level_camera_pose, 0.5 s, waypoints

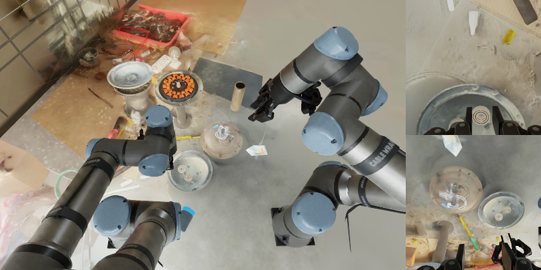R 164 610 455, -39 91 10, -25 0 -97, 45. L -119 878 407, 0 100 0, -14 0 99, 26. Camera 973, 1 85 52, 100 -1 0
R541652364461591510475500403045 L470720352500600500486500599026

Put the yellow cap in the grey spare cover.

L448722360500600500537500593026
